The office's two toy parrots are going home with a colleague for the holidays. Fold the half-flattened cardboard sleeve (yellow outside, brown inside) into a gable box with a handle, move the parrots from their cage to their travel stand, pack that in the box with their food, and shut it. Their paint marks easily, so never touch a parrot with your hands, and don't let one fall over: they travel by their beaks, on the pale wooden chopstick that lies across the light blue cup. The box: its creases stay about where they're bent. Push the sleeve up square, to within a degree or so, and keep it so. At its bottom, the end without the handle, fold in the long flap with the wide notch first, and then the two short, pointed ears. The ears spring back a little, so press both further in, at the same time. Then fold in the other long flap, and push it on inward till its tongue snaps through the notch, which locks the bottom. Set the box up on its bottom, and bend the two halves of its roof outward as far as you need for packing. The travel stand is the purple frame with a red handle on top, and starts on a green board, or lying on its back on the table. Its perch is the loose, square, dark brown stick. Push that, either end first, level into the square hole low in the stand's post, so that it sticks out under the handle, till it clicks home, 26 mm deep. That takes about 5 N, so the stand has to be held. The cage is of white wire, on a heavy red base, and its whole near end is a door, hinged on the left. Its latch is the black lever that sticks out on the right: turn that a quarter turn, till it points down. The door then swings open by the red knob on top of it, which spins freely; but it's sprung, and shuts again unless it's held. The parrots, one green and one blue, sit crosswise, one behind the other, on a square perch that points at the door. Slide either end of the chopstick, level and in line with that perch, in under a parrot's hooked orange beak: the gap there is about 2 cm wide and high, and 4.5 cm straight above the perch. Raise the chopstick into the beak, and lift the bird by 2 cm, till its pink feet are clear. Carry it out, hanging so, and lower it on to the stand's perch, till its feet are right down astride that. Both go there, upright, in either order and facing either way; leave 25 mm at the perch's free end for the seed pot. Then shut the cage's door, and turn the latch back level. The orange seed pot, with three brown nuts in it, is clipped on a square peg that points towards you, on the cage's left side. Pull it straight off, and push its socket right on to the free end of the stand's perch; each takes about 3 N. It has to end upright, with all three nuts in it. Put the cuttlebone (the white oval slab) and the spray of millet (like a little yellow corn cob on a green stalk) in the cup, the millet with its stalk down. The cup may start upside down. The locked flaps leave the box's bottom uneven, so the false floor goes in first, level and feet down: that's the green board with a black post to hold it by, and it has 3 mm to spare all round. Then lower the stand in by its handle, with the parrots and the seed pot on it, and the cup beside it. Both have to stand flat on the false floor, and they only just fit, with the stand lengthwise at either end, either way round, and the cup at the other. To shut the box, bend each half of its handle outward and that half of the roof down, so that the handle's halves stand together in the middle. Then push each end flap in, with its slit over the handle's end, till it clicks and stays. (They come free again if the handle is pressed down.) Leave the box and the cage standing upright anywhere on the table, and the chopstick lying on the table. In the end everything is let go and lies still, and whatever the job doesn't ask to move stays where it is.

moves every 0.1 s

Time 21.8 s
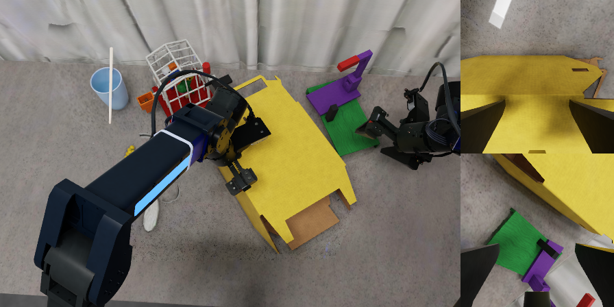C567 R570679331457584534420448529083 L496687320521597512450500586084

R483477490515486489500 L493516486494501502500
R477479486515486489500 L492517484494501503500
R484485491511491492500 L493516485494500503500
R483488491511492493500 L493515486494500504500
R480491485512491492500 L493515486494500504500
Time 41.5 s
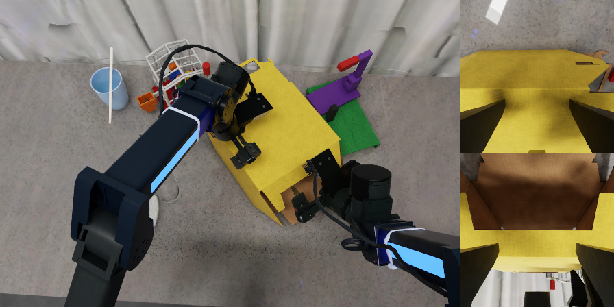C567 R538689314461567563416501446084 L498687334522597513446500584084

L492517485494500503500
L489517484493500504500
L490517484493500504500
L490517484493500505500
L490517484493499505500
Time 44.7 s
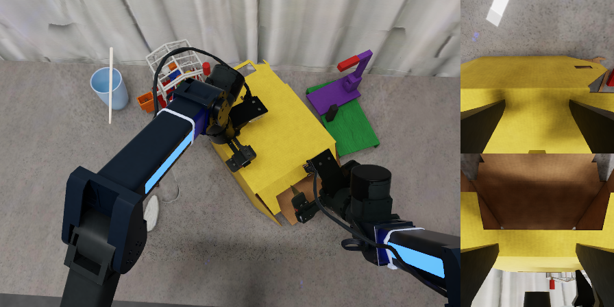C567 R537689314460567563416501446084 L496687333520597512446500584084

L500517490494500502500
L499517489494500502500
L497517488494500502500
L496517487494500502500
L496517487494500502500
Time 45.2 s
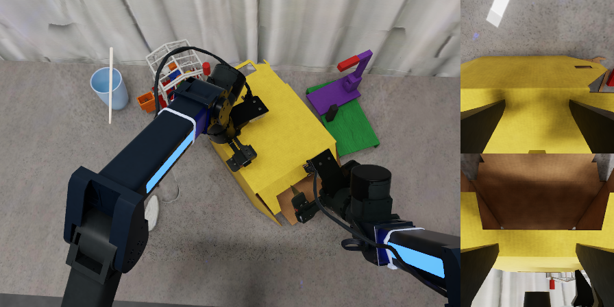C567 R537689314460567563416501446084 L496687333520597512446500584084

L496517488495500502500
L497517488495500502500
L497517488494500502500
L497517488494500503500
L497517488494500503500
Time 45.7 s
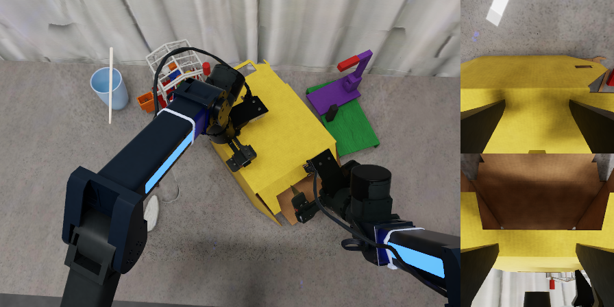C567 R537689314460567563416501446084 L496687333521597513446500584084

L496517488494500502500
L496517488494500502500
L499517490494500502500
L502517492494500502500
L502517492494500502500
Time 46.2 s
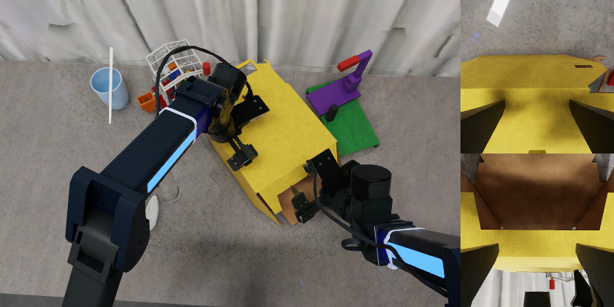C567 R537689314460567563416501446084 L496687333520597512446501584084

L500517490494500502500
L497517488494500502500
L495517487494500502500
L494517486494500502500
L494517487494500503500
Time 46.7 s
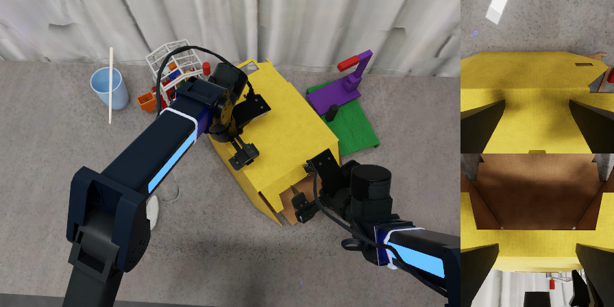C567 R537689314460567563416501446084 L497687334522597513446500584084

L494517487494499503500
L494517487493499504500
L494517487493500504500
L494517486494500504500
L494517486494500503500
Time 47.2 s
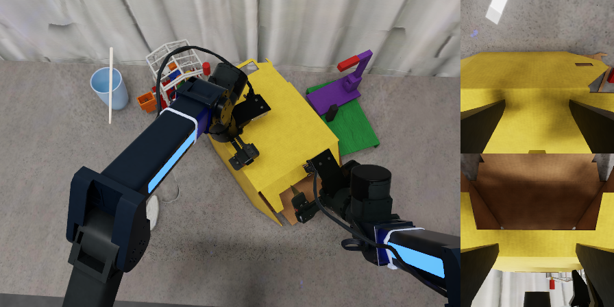C567 R537689314460567563416501446084 L497687334522597513446500584084

L494517487494500503500
L494517487493500504500
L494517487493500504500
L494517486493500504500
L494517487494499503500
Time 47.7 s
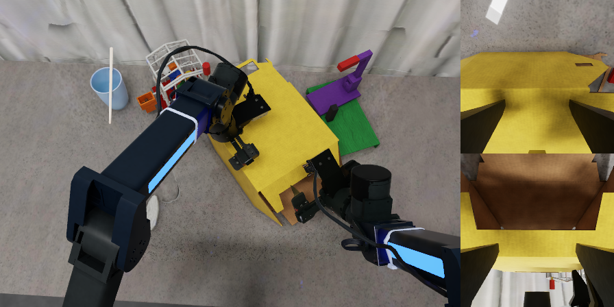C567 R537689314460567563416501446084 L497687334522597513446500584084

L494517486494500503500
L494517487493500504500
L494517487493500504500
L494517486493500504500
L494517487494499503500
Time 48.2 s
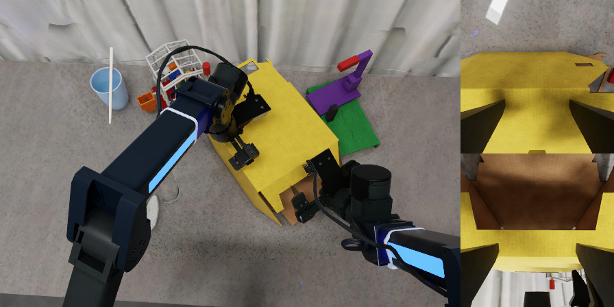C567 R537689314460567563416501446084 L497687334522597513446500584084

L494517486494499503500
L494517487494500503500
L494517487493500504500
L494517487493500504500
L494517487493500504500
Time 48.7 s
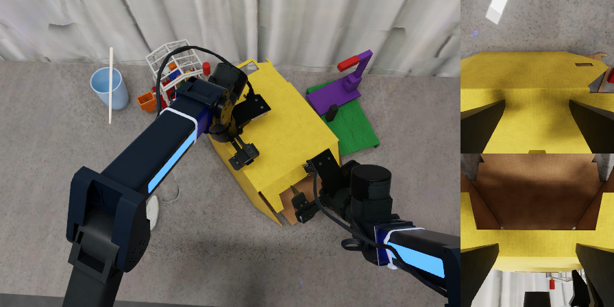C567 R537689314460567563416501446084 L497687334522597513446500584084

L494517487494500503500
L494517486494500503500
L494517487494500503500
L494517487493499504500
L494517487493500504500
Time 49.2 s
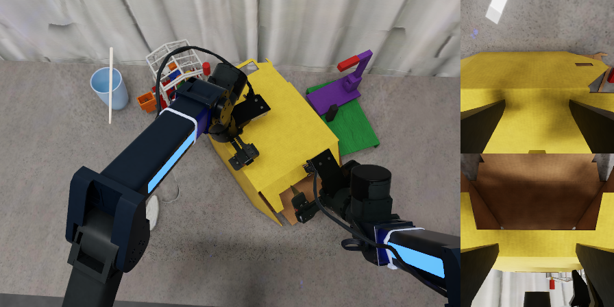C567 R537689314460567563416501446084 L497687334522597513446500584084

L494517486493500504500
L494517487494500503500
L494517487494500503500
L494517487493500503500
L494517487493499504500
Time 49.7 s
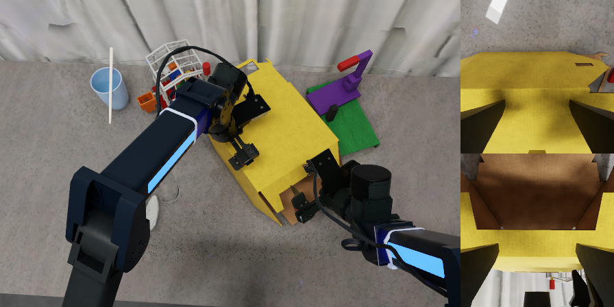C567 R537689314460567563416501446084 L497687334522597513446501584084

L494517486493500504500
L494517487494500503500
L494517487494500503500
L494517487494500504500
L494517487493499504500
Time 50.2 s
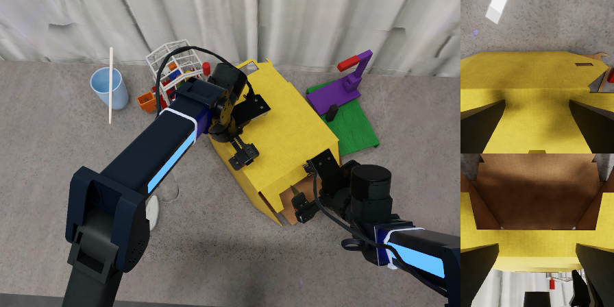C567 R537689314460567563416501446084 L497687334522597513446500584084

L494517487493499504500
L494517487494500504500
L494517486494500503500
L494517487494500503500
L494517487493500504500
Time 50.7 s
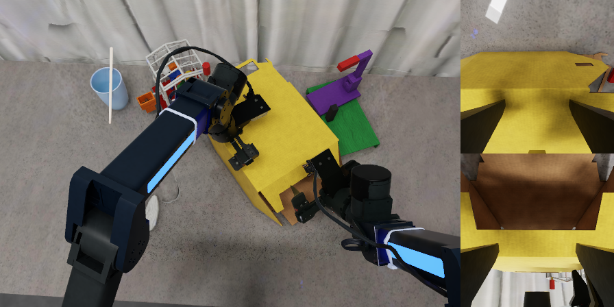C567 R537689314460567563416501446084 L497687334522597513446500584084

L494517487493500504500
L494517487493500504500
L494517487494499503500
L494517487494499503500
L494517487494500503500
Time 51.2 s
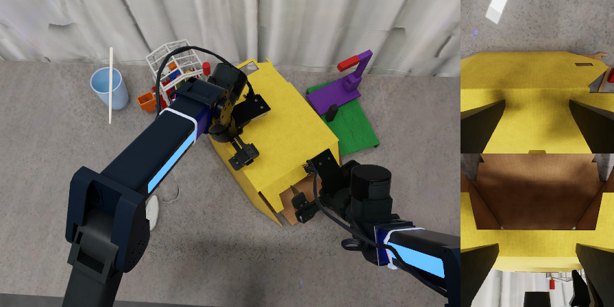C567 R537689314460567563416501446084 L497687334522597513446500584084

L494517487493500504500
L494517487493500504500
L494517487494500504500
L494517487494500503500
L494517487494500503500
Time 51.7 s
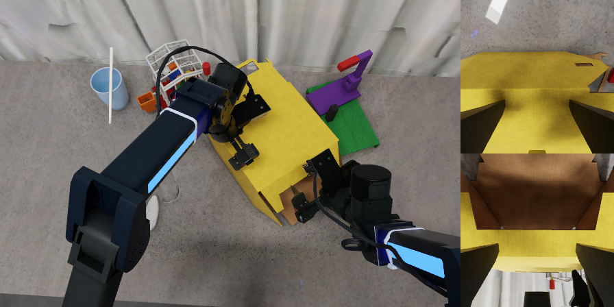C567 R537689314460567563416501446084 L497687334522597513446500584084

L494517487493500504500
L494517487493499504500
L494517486494499503500
L494517487494500503500
L494517487493500504500
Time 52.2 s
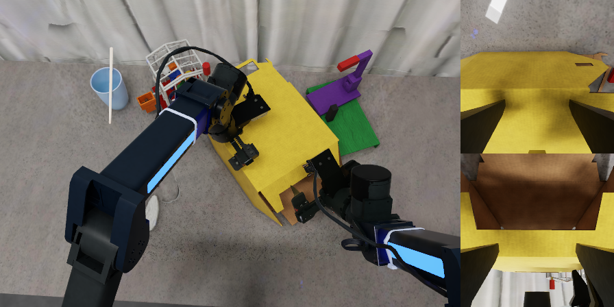C567 R537689314460567563416501446084 L497687334522597513446500584084

L494517487493500504500
L494517487494500503500
L494517487494500503500
L494517487493500503500
L494517487493499504500
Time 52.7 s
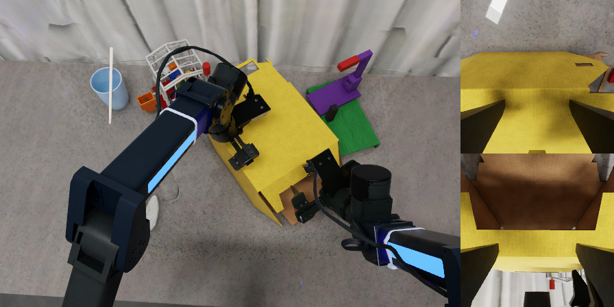C567 R537689314460567563416501446084 L497687334522597513446501584084

L494517487494499504500
L494517487494500503500
L494517487494500503500
L494517487493500504500
L494517487493500504500
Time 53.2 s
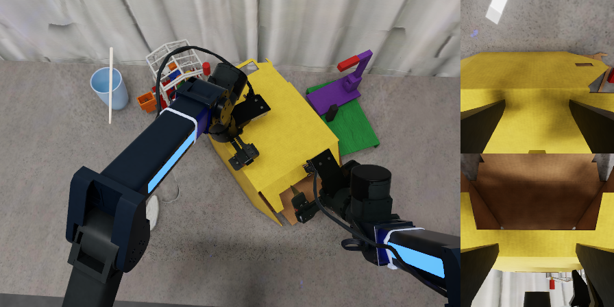C567 R537689314460567563416501446084 L497687334522597513446500584084

L494517487493500504500
L494517487494499503500
L494517487494499503500
L494517487494500503500
L494517487493500504500
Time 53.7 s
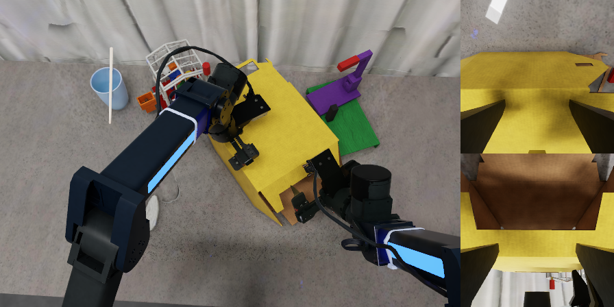C567 R537689314460567563416501446084 L497687334522597513446500584084

L494517487493500504500
L494517487494500503500
L494517487494500503500
L494517487494499503500
L494517487493499504500
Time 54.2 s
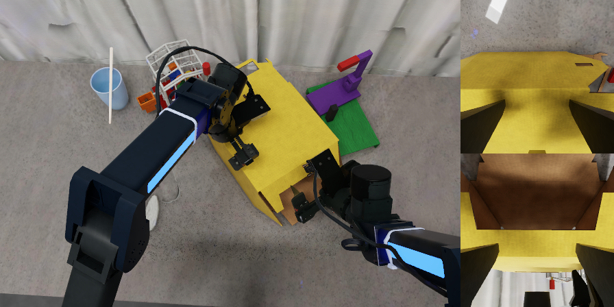C567 R537689314460567563416501446084 L497687334522597513446500584084

L494517487493500504500
L494517487493500504500
L494517487494500503500
L494517487494500503500
L494517487494500503500
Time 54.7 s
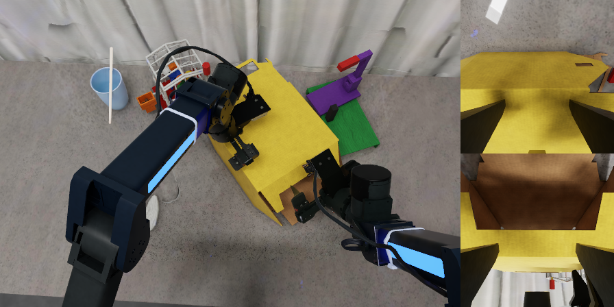C567 R537689314460567563416501446084 L497687334522597513446500584084

L494517487493499504500
L494517487493499504500
L494517487494500503500
L494517487494500503500
L494517487494500503500
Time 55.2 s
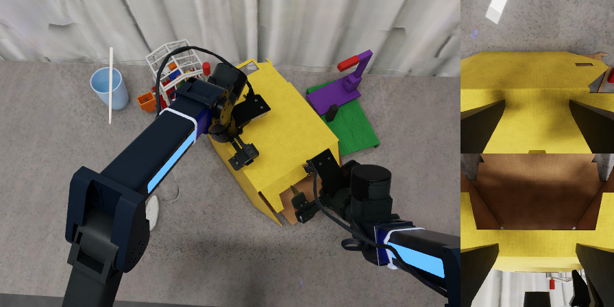C567 R537689314460567563416501446084 L497687334522597513446500584084

L494517487493500504500
L494517487493500504500
L494517487493499504500
L494517487494499503500
L494517487494500503500
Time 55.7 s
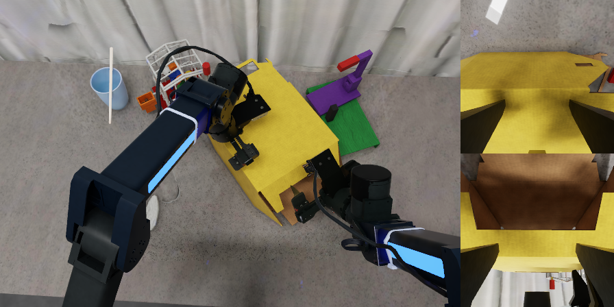C567 R537689314460567563416501446084 L497687334522597513446500584084

L494517487494500503500
L494517487493500504500
L494517487493500504500
L494517487494499503500
L494517487494499503500
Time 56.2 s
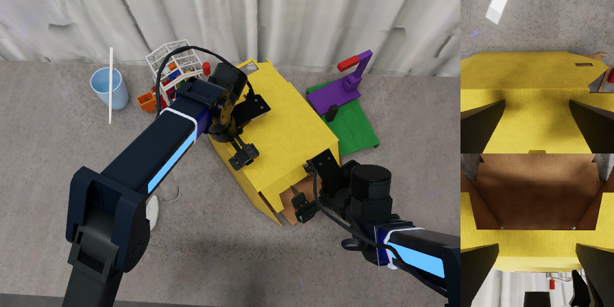C567 R537689314460567563416501446084 L497687334522597513446500584084

L494517487494500504500
L494517487493500504500
L494517487493500504500
L494517487494500503500
L494517487494499503500
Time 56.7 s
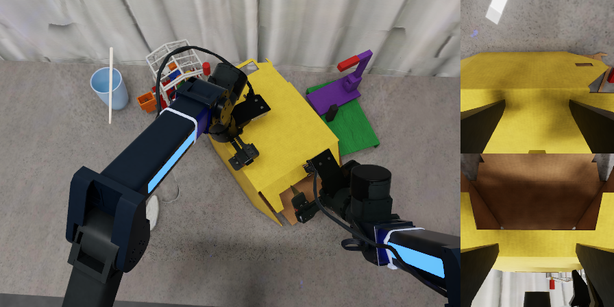C567 R537689314460567563416501446084 L497687334522597513446500584084

L494517487493499504500
L494517487493500504500
L494517487494500503500
L494517487494500503500
L494517487494500503500
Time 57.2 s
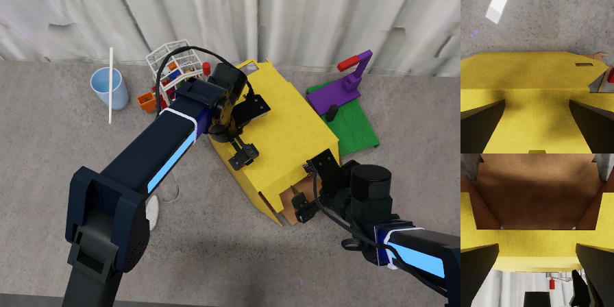C567 R537689314460567563416501446084 L497687334522597513446500584084

L494517487493499504500
L494517487493499504500
L494517487493500504500
L494517487494500503500
L494517487494500503500
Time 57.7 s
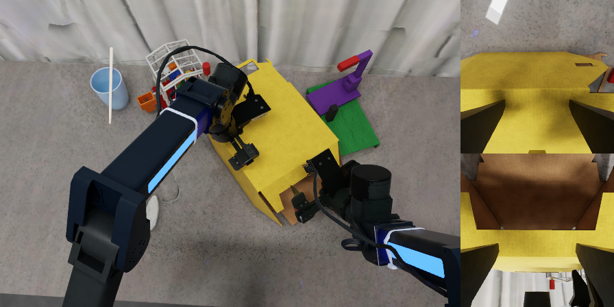C567 R537689314460567563416501446084 L497687334522597513446500584084

L494517487494500503500
L494517487493499504500
L494517487493499504500
L494517487494500504500
L494517487494500503500
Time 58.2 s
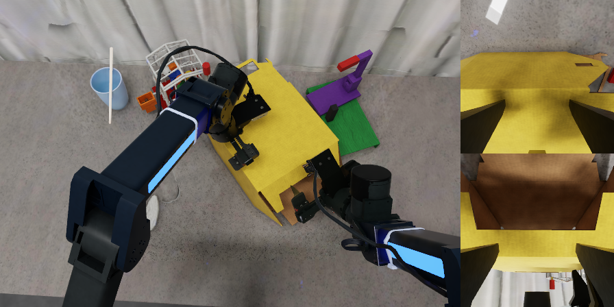C567 R537689314460567563416501446084 L497687334522597513446500584084

L494517487494500503500
L494517487493500504500
L494517487493500504500
L494517487494499503500
L494517487494499503500
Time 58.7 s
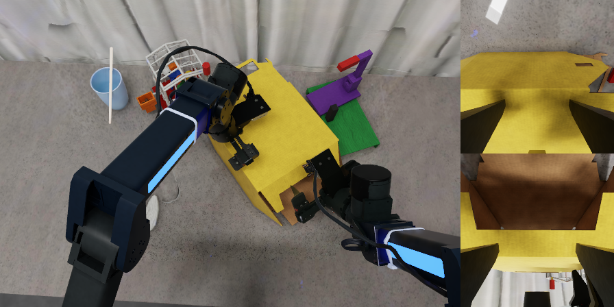C567 R537689314460567563416501446084 L497687334522597513446500584084

L494517487494500503500
L494517487493500504500
L494517487493500504500
L494517487493499504500
L494517487494499503500
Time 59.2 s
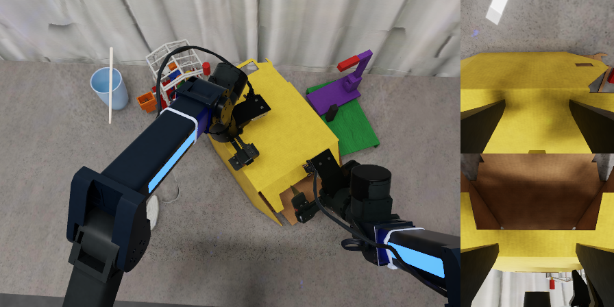C567 R537689314460567563416501446084 L497687334522597513446500584084

L494517487494500503500
L494517487494500503500
L494517487493500504500
L494517487493499504500
L494517487494499503500
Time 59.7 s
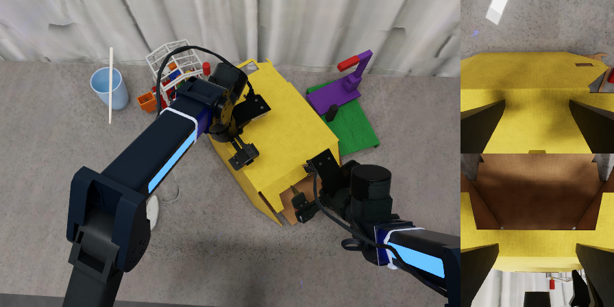C567 R537689314460567563416501446084 L497687334522597513446500584084

L494517487494500503500
L494517487494500504500
L494517487493500504500
L494517487493500504500
L494517487494500504500
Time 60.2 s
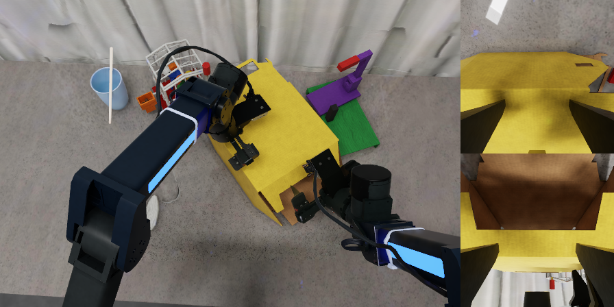C567 R537689314460567563416501446084 L497687334522597513446500584084

L494517487494499503500
L494517487494499503500
L494517487493500504500
L494517487493500504500
L494517487494500503500
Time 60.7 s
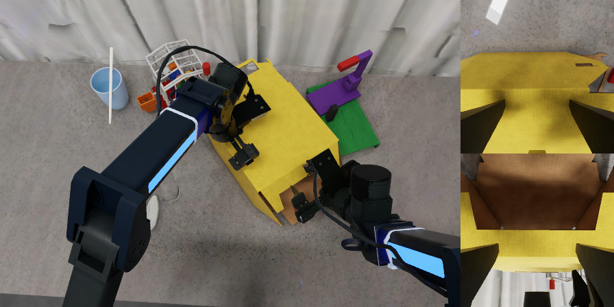C567 R537689314460567563416501446084 L497687334522597513446500584084

L494517487494500503500
L494517487494499503500
L494517487493499504500
L494517487493500504500
L494517487493500504500
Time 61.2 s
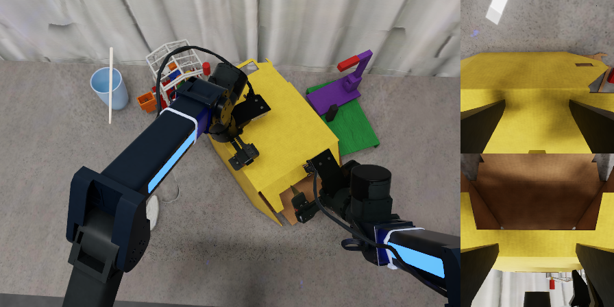C567 R537689314460567563416501446084 L497687334522597513446500584084

L494517487494500503500
L494517487494500503500
L494517487494499503500
L494517487493499504500
R495508508 L492517486493500504500
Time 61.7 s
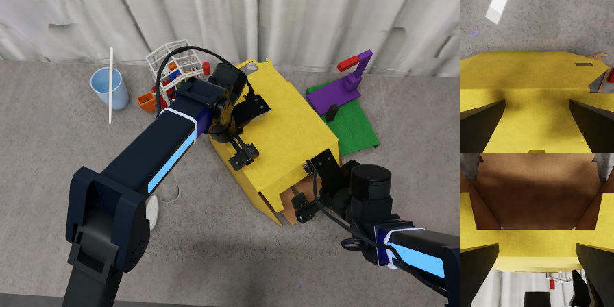C567 R537689314460567563416501446084 L497687334522597513446500584084

R489516516 L490517484494500504500
R489514518 L490517484494500503500
R490507517 L490517485493499504500
R492504497 L493517486493500505500
R493503477499501499500 L494517486493500505500
